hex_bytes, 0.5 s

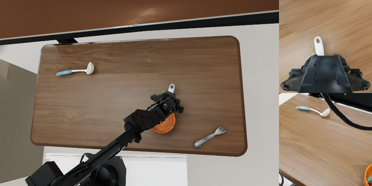R -27 642 106, 18 92 36, 89 1 -46, 32. Camera 711, -18 96 20, 98 19 0

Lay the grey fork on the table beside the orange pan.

92DA4183675844CAA564A
